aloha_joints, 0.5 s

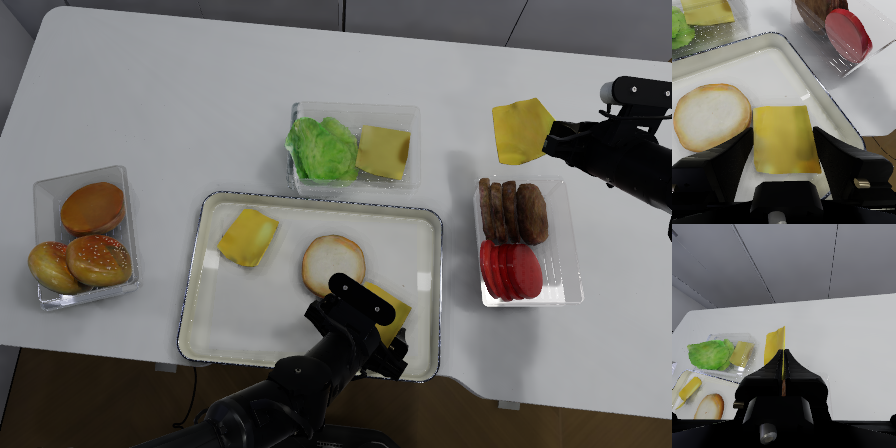R joints -3 106 -89 39 40 -30, 510 -245 185, 67 34 -66, 19 -94 -29, 1. L joints -58 99 -55 48 17 -73, 269 -37 35, 51 -36 -79, -49 -87 8, 77. Camera 156 11 759, 33 3 -95, 11 -99 1
[-1.013, 1.733, -0.954, 0.839, 0.298, -1.280, 0.77, -0.047, 1.854, -1.553, 0.684, 0.704, -0.521, 0.01]

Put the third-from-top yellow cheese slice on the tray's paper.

[-1.014, 1.751, -0.944, 0.811, 0.286, -1.254, 0.74, -0.047, 1.854, -1.553, 0.684, 0.704, -0.521, 0.00]
